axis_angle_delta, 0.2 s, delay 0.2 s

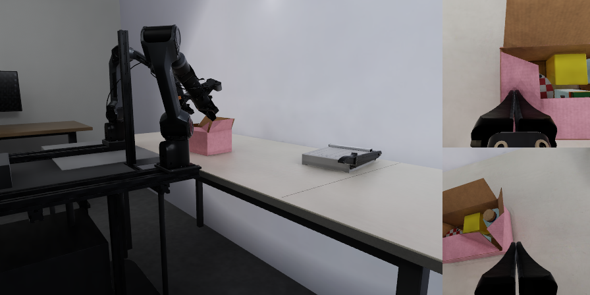R 226 -175 170, 66 18 -73, 0 -97 -25, 0. L 270 101 124, 40 11 -91, 5 -99 -9, 0. Camera -471 -1174 271, 58 79 -18, 80 -60 -1

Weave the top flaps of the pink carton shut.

right rotation: 0.33 -0.44 0.84 0.1
left position: 0.1 -1.8 -0.5; rotation: -0.92 -0.33 -0.21 2.4
